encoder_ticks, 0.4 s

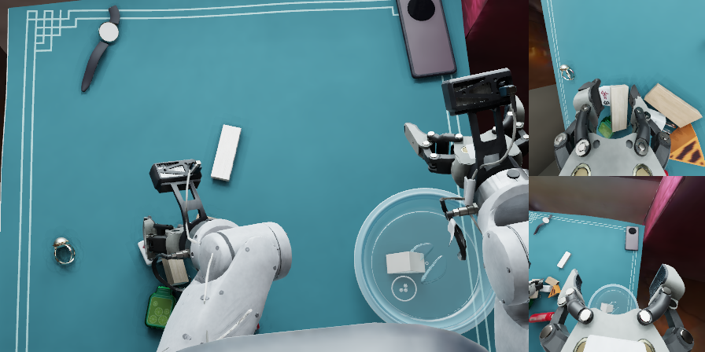R joints -88 -79 93 -127 -78 -4 64, 461 -251 284, 82 10 -56, 14 -99 3, 121. L joints 75 -105 -66 -66 128 41 -75, 382 149 27, 30 52 -80, 20 -85 -48, 45. Camera 185 6 1092, 25 -2 -97, -7 -100 0
1043,1154,3111,599,1165,2006,2771,121,2899,848,1296,1293,3499,2513,1193,45

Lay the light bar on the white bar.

1043,1154,3111,599,1165,2006,2771,121,2899,848,1296,1294,3499,2513,1195,0
